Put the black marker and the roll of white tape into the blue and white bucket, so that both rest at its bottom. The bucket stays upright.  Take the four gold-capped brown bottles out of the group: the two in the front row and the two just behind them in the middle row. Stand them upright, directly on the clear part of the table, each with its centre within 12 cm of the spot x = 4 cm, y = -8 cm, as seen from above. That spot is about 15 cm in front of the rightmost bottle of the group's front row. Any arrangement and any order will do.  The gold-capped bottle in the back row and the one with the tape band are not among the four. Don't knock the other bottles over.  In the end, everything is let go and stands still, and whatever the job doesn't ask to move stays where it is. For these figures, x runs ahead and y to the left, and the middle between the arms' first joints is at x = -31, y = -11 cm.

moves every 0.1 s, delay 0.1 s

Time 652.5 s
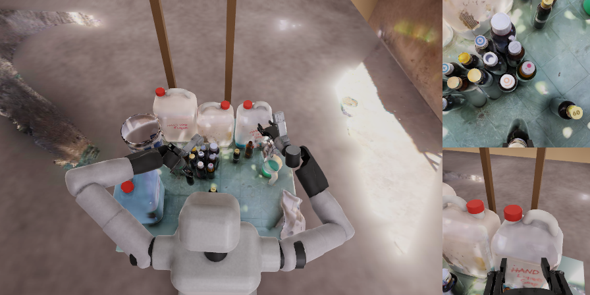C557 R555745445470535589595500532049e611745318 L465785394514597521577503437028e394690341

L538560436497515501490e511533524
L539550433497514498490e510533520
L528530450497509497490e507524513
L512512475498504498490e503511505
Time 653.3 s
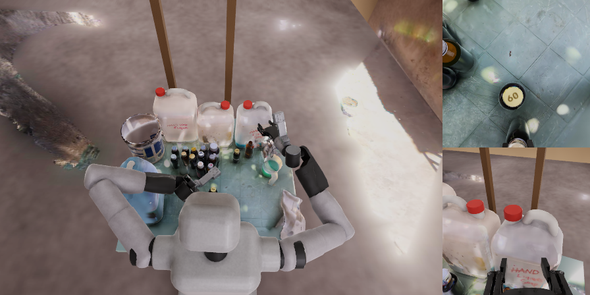C557 R555745445470535589595500532049e611745318 L479804370519597516565500424028e397701349

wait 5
L500500500500500500517
L500500500500500500517
L500500500500500500514
hold
hold
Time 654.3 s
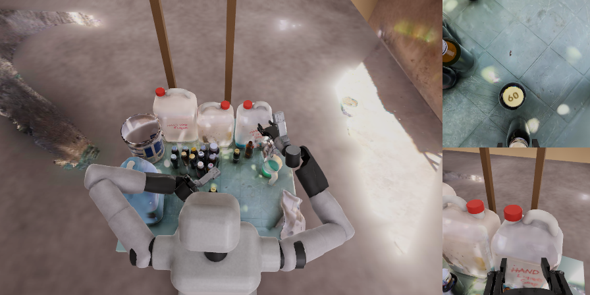C557 R555745445470535589595500532049e611745318 L479804370519597516565500424043e397701349

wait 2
L499491501
L499482502
L498468511
L497461518
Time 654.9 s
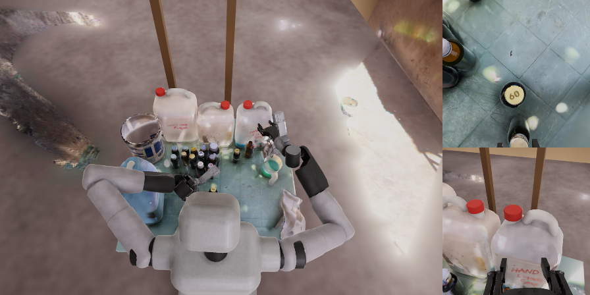C557 R555745445470535589595500532049e611745318 L478798370518597515564499424043e396698347

L496464526
L494470529
L496483518
L499493508
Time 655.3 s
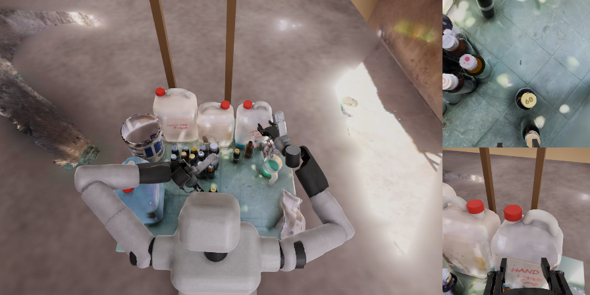C557 R555745445470535589595500532049e611745318 L477787380519597516565500424043e395693344

hold
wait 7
L501499503e502499501
L503500511501500499500e503500503
L505500522502501498500e504503505
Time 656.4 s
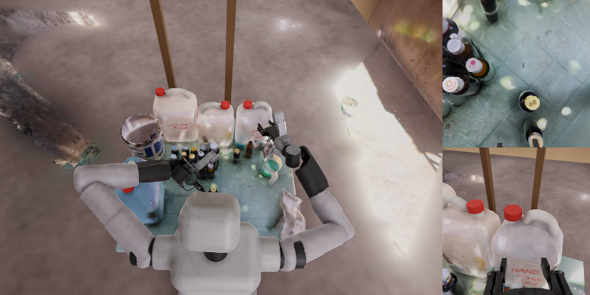C557 R555745445470535589595500532049e611745318 L477787382519597517564500423043e395693344

L506501530502501496500e505505507
L506503537502501496500e507507509
L503504543502502497500e508509511
L500505545502503497500e509510511
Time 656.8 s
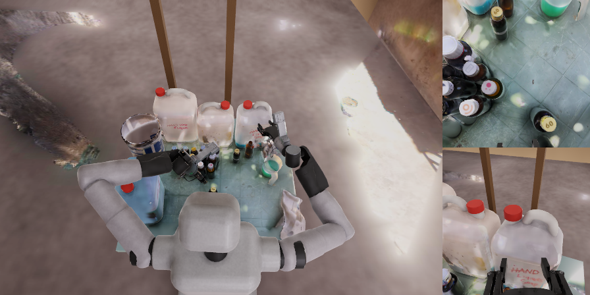C557 R555745445470535589595500532049e611745318 L480787399526594520561500421043e398696348

L496506546502502498500e509511511
L491508545501502499500e510512512
L487510542500502500500e511513511
L482512538499502502500e511513511
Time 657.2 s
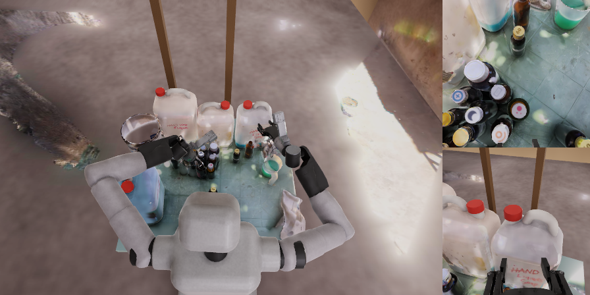C557 R555745445470535589595500532049e611745318 L477789416528594521558501418043e401699351

L479513532498501503500e511514510
L477514527497500503500e510513509
L476514522497500503500e509513508
L477513517497500504500e508512507
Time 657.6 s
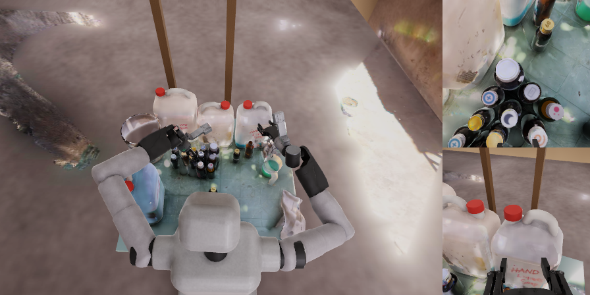C557 R555745445470535589595500532049e611745318 L467793428524596518556502417043e405704355

L481512512496499503500e508510506
L486510507497499502500e506508505
L491507504e504505503
L498504500e502503502
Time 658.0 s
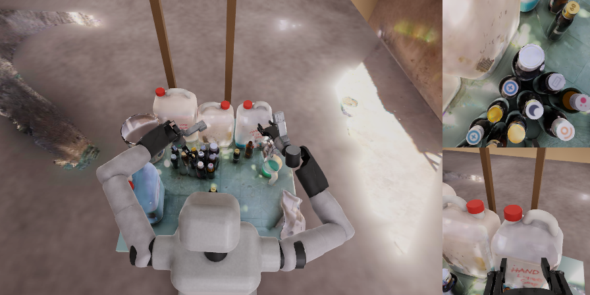C557 R555745445470535589595500532049e611745318 L461796432520597515556501417043e407707356

L501502499
L501502499
L501502499
L501502499
L500502499
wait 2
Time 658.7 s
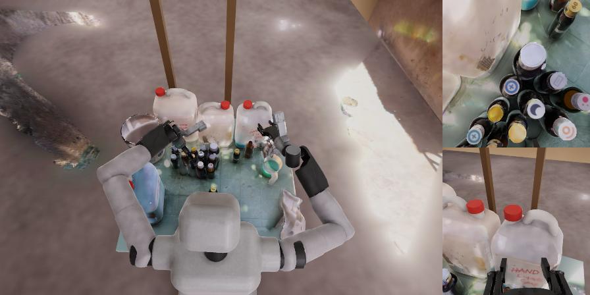C557 R555745445470535589595500532049e611745318 L461796431520597514556501417043e408707357

hold
L503502502
L505503504
L507508504
L506511504
L504509502
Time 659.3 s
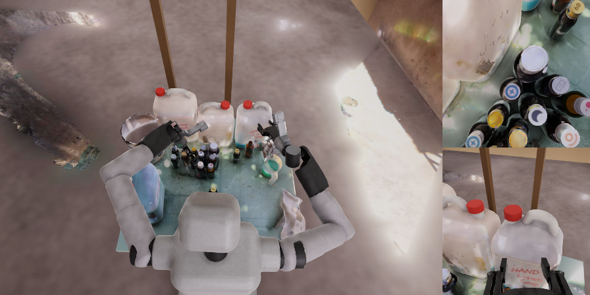C557 R555745445470535589595500532049e611745318 L463799433520597514556501417043e410708358

L502507502e507499504
L501508501e506498503
L498507502
L499505502
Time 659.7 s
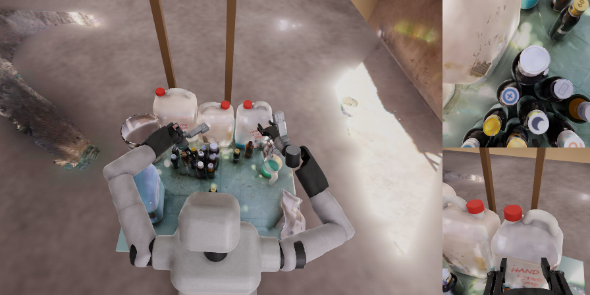C557 R555745445470535589595500532049e611745318 L464803433520597514556501417043e411709359

L500504500
L500505499
L500506500
L500507500
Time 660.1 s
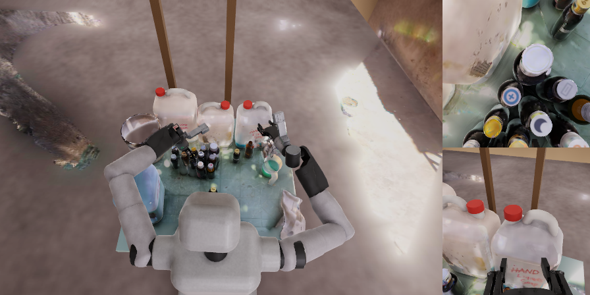C557 R555745445470535589595500532049e611745318 L464804433520597514556501417043e412710359

L499505500
L499502500
hold
hold
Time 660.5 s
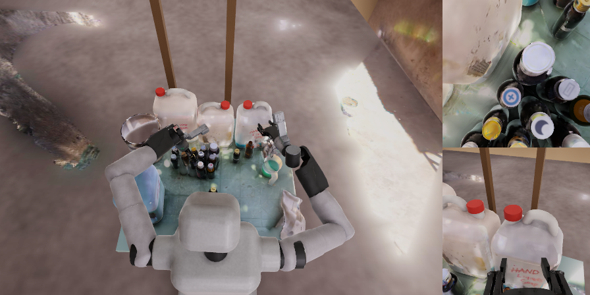C557 R555745445470535589595500532049e611745318 L464806433520597514556501417043e412711359

hold
L500500500499500500460
L500500500499500500460
L499500500500500501469
L499500500500500500470
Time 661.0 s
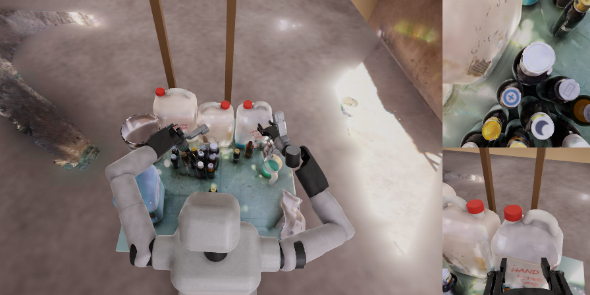C557 R555745445470535589595500532049e611745318 L464806434520597514556500417032e413711359

L500500499500500500470
L499494497
L499487495
L498478490
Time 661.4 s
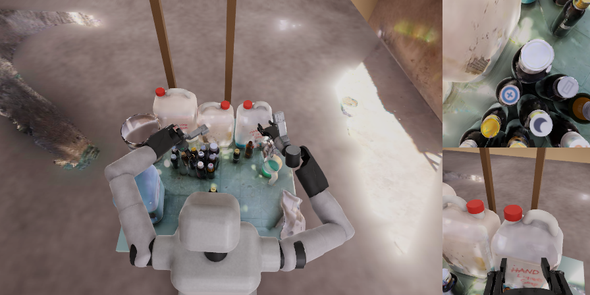C557 R555745445470535589595500532049e611745318 L463804432519597513556500417032e410709358

L496473485
L494469476
L493467470
L493467467e473476475
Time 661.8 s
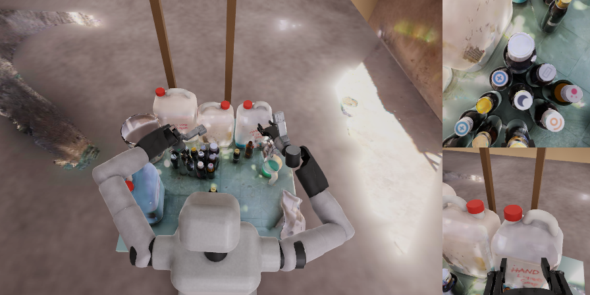C557 R555745445470535589595500532049e611745318 L460794422519597513557500418032e402703352

L492468467e476475474
L490473472
L493478477
L497488488
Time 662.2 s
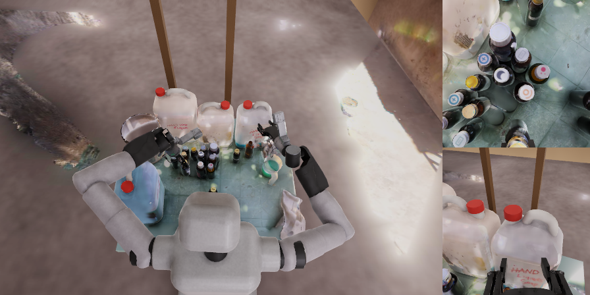C557 R555745445470535589595500532049e611745318 L456784410519597513556500417032e393697344

L500494497e499493497
L501497501e502494500
L501498501
L501498501
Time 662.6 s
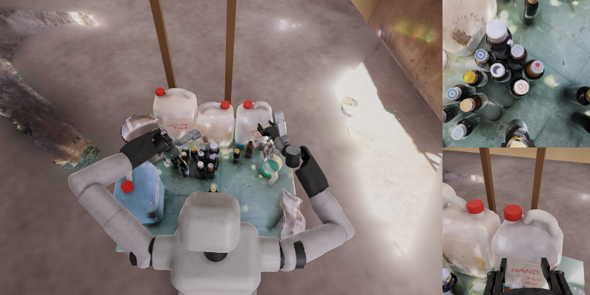C557 R555745445470535589595500532049e611745318 L456783409520597514556500417032e392695342

L502498501
L501498501
L501499501
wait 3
L505503500e503499503
L518511497500502499490e509499509
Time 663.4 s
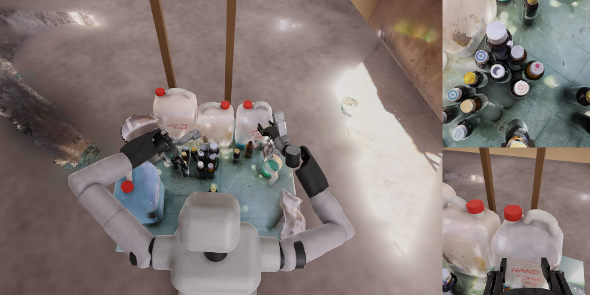C557 R555745445470535589595500532049e611745318 L457783409520597514556500417032e394695343

L533522493500504499490e518498517
L543533486499504500490e525499523
L545539481e530500525
L541540478499500501490e532501524
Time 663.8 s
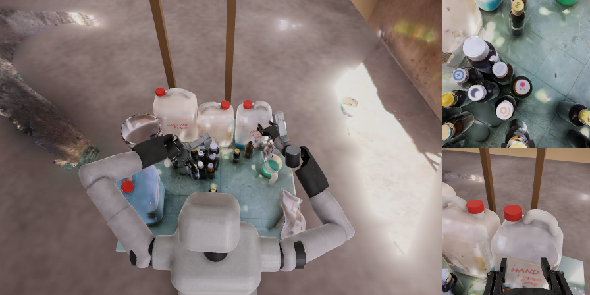C557 R555745445470535589595500532049e611745318 L473793406523596515554500416032e402694350

L532538478499498501490e530502520
L521531480498498502490e525503516
L510521486498499503490e516503510
L503510493e507502504
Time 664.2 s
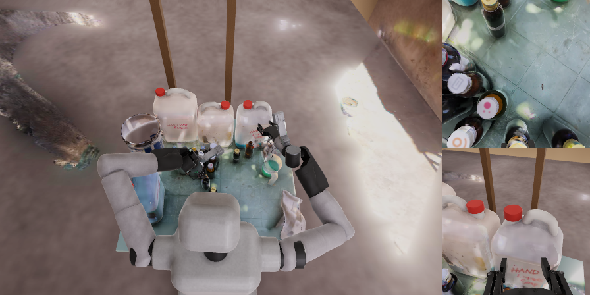C557 R555745445470535589595500532049e611745318 L483804399520597514556500417032e411694356

L500504497
L499502498
L499502498
L499502498
L500502499
hold
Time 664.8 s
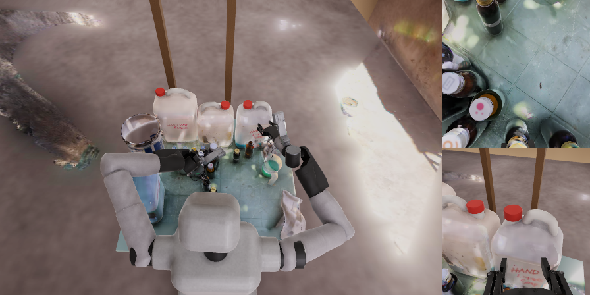C557 R555745445470535589595500532049e611745318 L483805398520597514556500417032e413695357

hold
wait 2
L499500500500500500514
L500500500500500500514
L500500500500500500511
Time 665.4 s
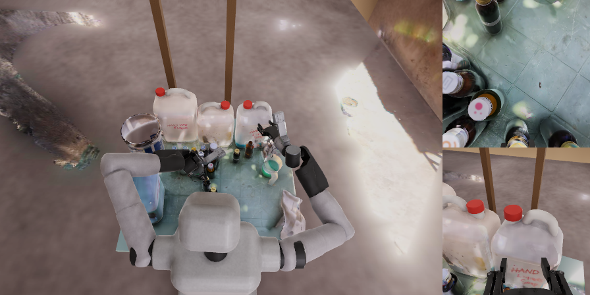C557 R555745445470535589595500532049e611745318 L483805398520597514556500417042e413695357

hold
hold
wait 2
L499491501
L499482502
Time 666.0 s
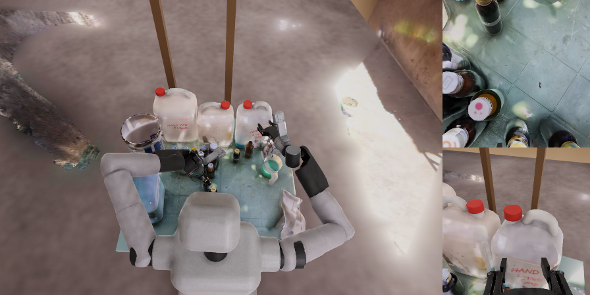C557 R555745445470535589595500532049e611745318 L483805398519597513556500417044e412694356

L495468508
L490461513e485489488
L486464521e486492489
L486471523
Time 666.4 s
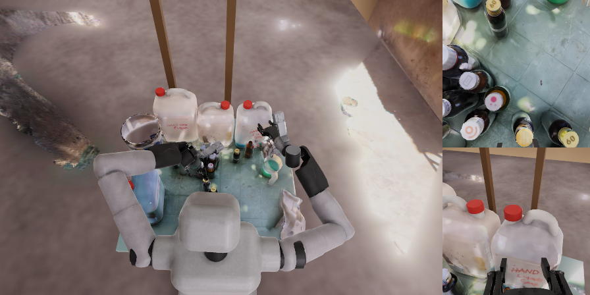C557 R555745445470535589595500532049e611745318 L480792403520597513556500417044e409690353

L491483514
L497493506
hold
hold
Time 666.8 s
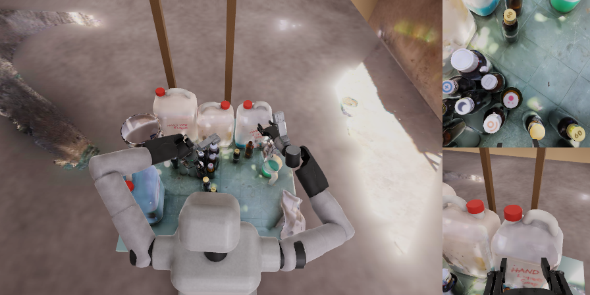C557 R555745445470535589595500532049e611745318 L477788406520597514556500417044e407689352

L495501507500497500500e499502500
L482506526500489499500e501507503
L465514546500480499500e503514507
L450521557500475501500e505520510
L444522554499474501500e506522510
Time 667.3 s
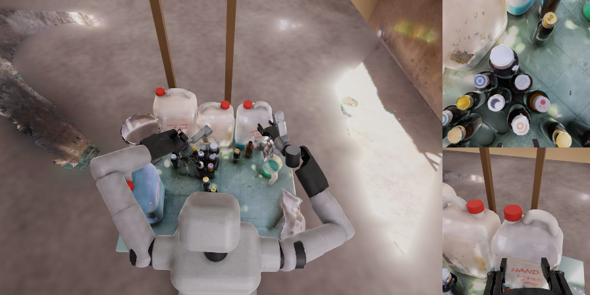C557 R555745445470535589595500532049e611745318 L465792423517597519575500434044e408693354

L447520543499477501500e505519508
L462514527500485501500e503513505
L484507510500494501500e502505502
L497502501
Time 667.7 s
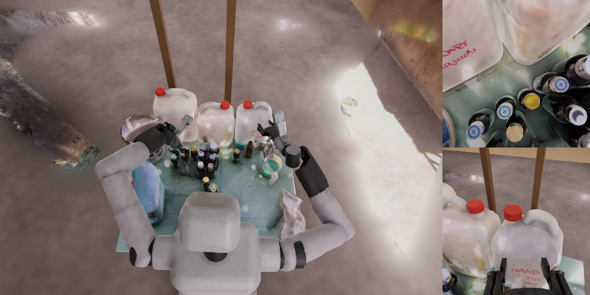C557 R555745445470535589595500532049e611745318 L450797435511597521588500452044e410699356

hold
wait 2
L502502502
L503503505
L503509506
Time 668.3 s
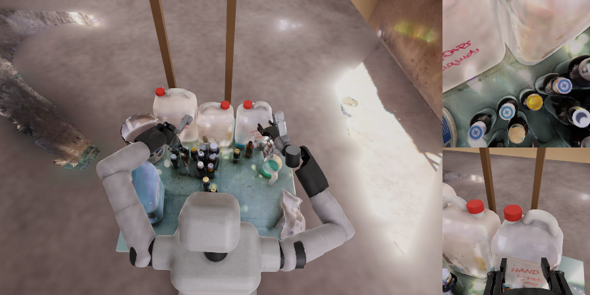C557 R555745445470535589595500532049e611745318 L451798437511597521588500452044e411700357

L502513506
L502510503
L500509501
L500509500e498510501
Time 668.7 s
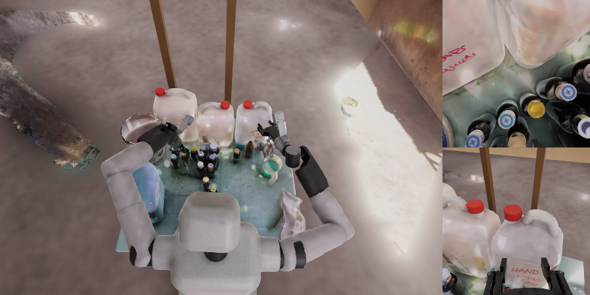C557 R555745445470535589595500532049e611745318 L452801438511597522588500452044e413702358

L500510499e498510501
L501509499
L499505501
L500505501
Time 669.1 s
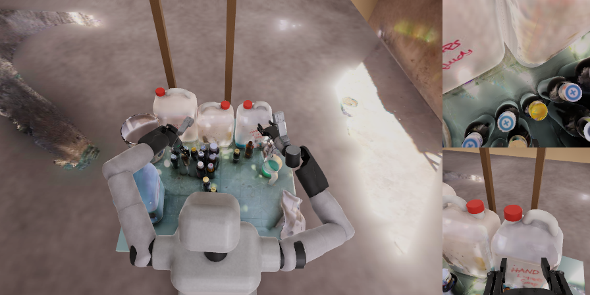C557 R555745445470535589595500532049e611745318 L452804438511597521588500452044e413704359

L501506501
L501507499
L500505499
L499503500
